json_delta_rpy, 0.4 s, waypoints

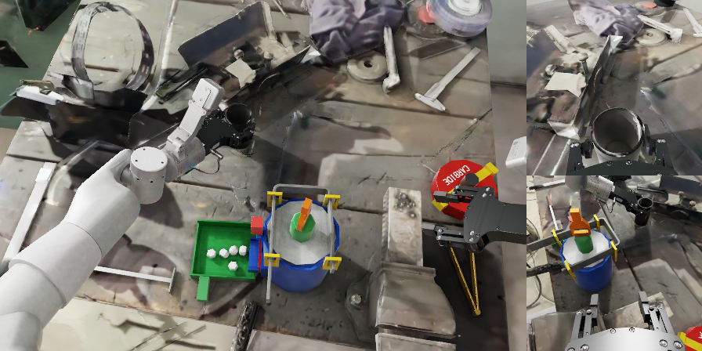R 463 -115 272, 25 78 -57, 95 -31 0, 48. L 703 228 70, 80 -43 -41, -47 -88 0, 56. Camera 169 87 879, 46 7 -89, 16 -99 0

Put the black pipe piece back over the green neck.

{"right": {"position": {"x": -0.1, "y": 0.0, "z": -0.1}, "rotation": {"roll": 0.0, "pitch": 0.1, "yaw": 0.1}, "grip": 0.69}, "left": {"position": {"x": -2.5, "y": 0.4, "z": 18.3}, "rotation": {"roll": -0.2, "pitch": 0.1, "yaw": 0.1}, "grip": 0.21}}
